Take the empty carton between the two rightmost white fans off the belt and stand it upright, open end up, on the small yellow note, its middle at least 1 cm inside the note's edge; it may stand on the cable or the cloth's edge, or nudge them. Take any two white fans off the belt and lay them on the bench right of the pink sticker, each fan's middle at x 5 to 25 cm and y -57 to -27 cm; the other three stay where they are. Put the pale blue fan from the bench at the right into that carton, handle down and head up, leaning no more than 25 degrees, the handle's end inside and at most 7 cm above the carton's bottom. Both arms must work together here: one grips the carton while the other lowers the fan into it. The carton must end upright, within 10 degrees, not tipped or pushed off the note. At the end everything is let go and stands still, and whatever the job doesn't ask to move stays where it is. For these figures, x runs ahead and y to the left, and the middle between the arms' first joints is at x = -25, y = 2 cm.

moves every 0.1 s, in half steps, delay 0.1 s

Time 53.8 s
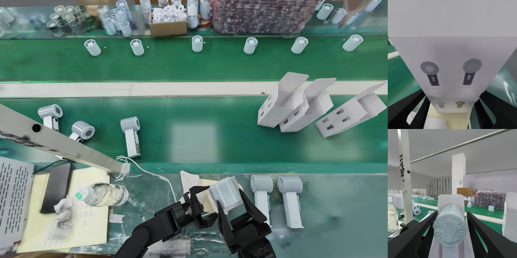C567 R520606251461466586591500542057e560628135 L518643250589520540541499409069e418630179

R503512493
R504514495
R505514498
R506520500
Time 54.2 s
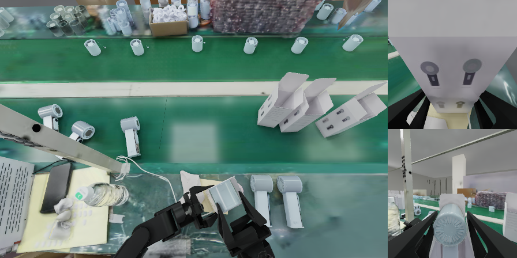C567 R520606249461465585591500542057e560628134 L518643250589520540541499409069e418630179

R506526502
R505526504
R503526503
R502526501
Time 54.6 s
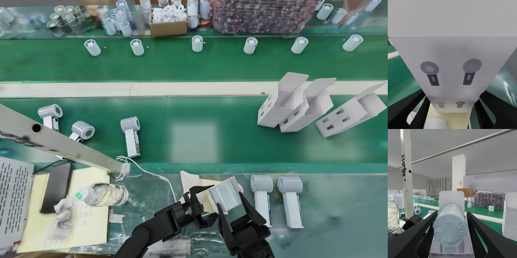C567 R520608249461465585591500542057e560628134 L518643250589520540541499409069e418630179

R502526501
R502528501
R501528503
R501526503
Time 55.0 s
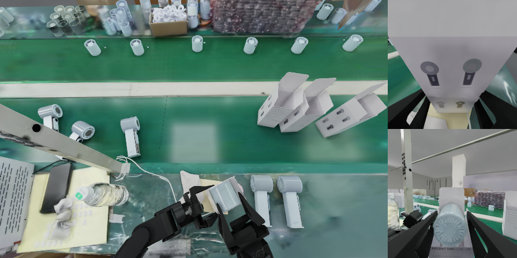C567 R520611249461464585591499542057e560628134 L518643250589520540541499409069e418630179

R501526503
R501526503
R501526503
R501524503
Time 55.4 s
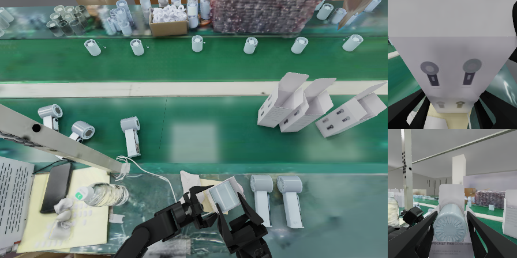C567 R520613249461464585591499542057e560628134 L518643250589520540542499409069e418630179

R501522503 L502496501
R501520503
R501520503
R501520503
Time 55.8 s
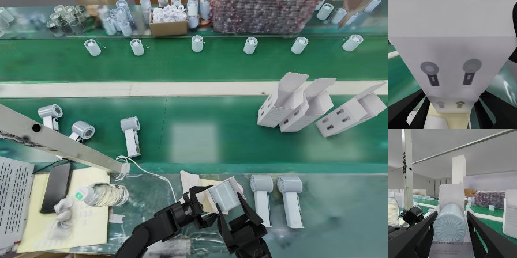C567 R520613249461463584591499542057e560628134 L518643250589521540542499409069e418630179

R501518503
R501518503
R501518503
R501518503
R501518503
R500500500500500500490
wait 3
R500500500500500500524
R500500500500500500524
R500502500500500500522
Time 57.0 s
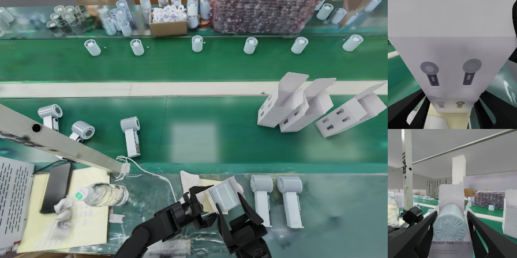C567 R520613249461463584591499542067e560628134 L518643250589521540542499409069e418630179

R500498500500500500505
hold
R500496500
R501494498
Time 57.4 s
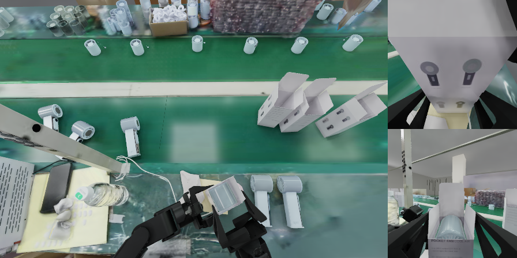C567 R520614249461464585591499542080e560628134 L518643250589521540542499409069e418630179

R510488482 L500500500502500501531
R517482464 L500500500502500501531
R528474443 L500500500500500500527
R538462436 L500500500500500500508
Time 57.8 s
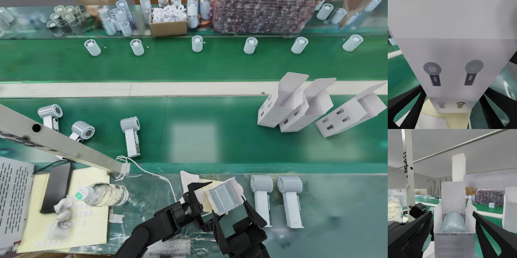C567 R521615245461465585591502542080e560627129 L518643250589520541542499409095e418630179

R534464451506500496500
R532462450506500496500 L478494491e471498497
R533460447 L458488482e454500485
R530466450 L455494479
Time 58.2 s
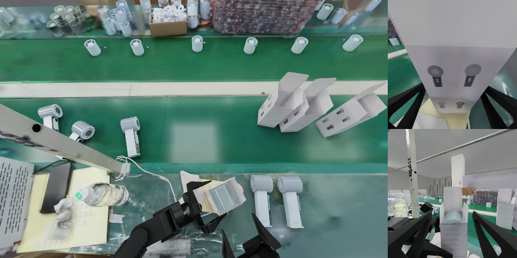C567 R526611234462465586591502541080e563622119 L517641250589519541542498409099e417630179

R516474477504498495500 L460498477
R509476495505498498500 L464494476
R507476499505498498500 L462490482
R508478501505498498500 L464498487
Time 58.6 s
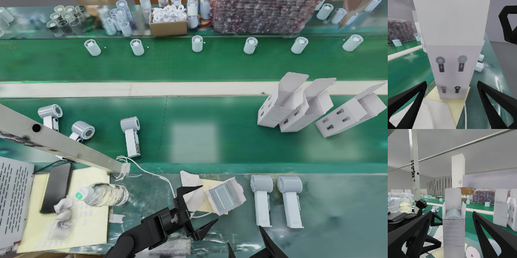C567 R528611229462466586591502541080e566619113 L509639246589519540541499409099e410631176

R508478501507500499500 L473498487
R508480501505500498500 L479500487
R506482500 L480500490
R506480500 L480502490
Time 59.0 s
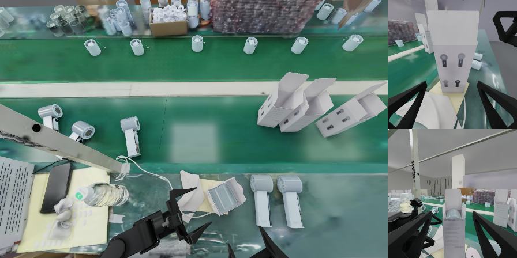C567 R528610229461465586591502542080e566619113 L505638245589519541541499409099e406631173

R506480500 L480502490
R506480500505498498500 L479504489
R506480500505498498500 L482506490
R508480501 L490506494
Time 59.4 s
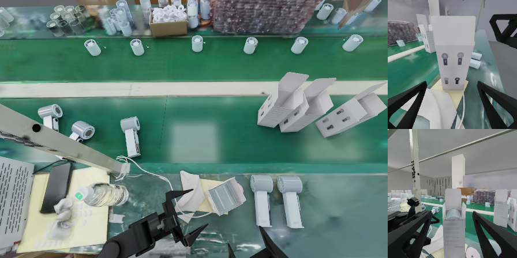C567 R528610229461466586591502542080e566619113 L503637244589519541541499409099e404631172

R508480501 L493506495
R508480501 L495504496
R508480501 L495504496
R508480501 L495506496
R506484500 L495506496
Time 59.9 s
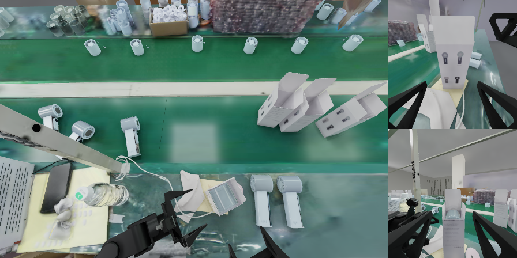C567 R528610229461465585591501542080e566619114 L502637243589519541542500409099e403631171

R502490501 L495506496
R500494500 L495506496
R502494501 L495506496
R502494501 L495506496
R502494501 L495506496
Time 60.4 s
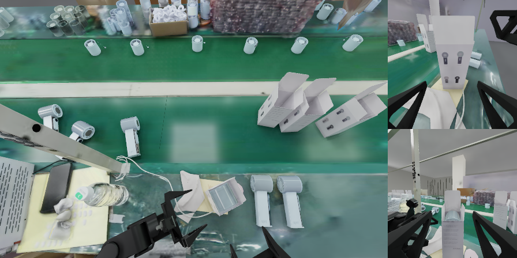C567 R529609229461465585591500542080e567618114 L502637243589519541542499409099e403631171

R499494502 L496504498
R500494500
R502494501
R501496503
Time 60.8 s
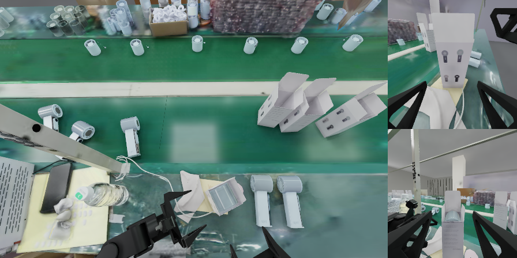C567 R529608229461465585591500542080e567618114 L502638243589520541542499409099e403631171

hold
hold
hold
hold
